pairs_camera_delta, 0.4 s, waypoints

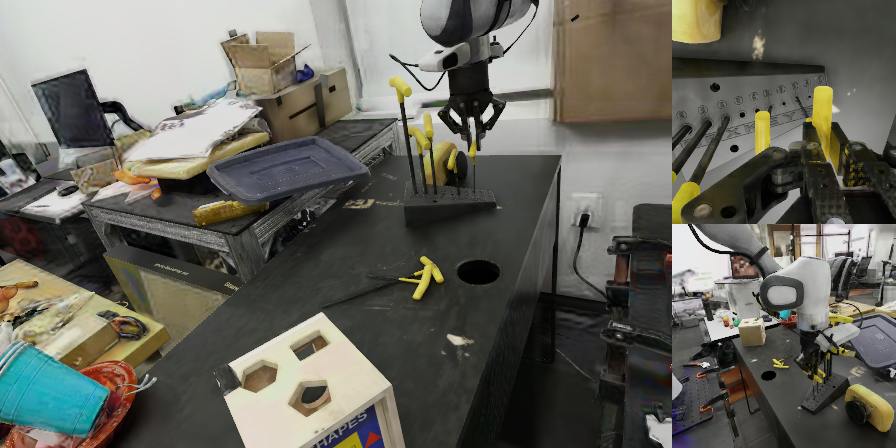R 290 -167 867, 24 85 46, 89 -1 -46, 13. Camera 463, -22 -86 -47

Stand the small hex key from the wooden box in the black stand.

position x=+1 y=-1 z=-4 rotation rx=-0.6 ry=-0.1 rz=-0.3 grip=-13
